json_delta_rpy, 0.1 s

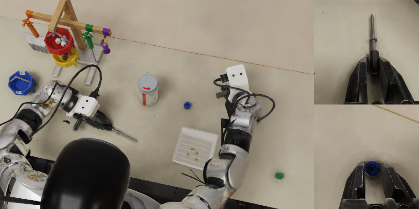R 427 -208 13, 61 32 -73, 47 -88 1, 17. L 241 90 9, -17 -83 -53, -98 21 -1, 11. Camera -22 -115 992, 34 8 -94, 24 -97 0

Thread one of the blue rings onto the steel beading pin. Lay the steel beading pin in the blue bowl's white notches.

{"right": {"position": {"x": -0.3, "y": -0.4, "z": -0.6}, "grip": 0.00}, "left": {"position": {"x": -0.4, "y": -0.2, "z": 0.0}, "grip": 0.00}}
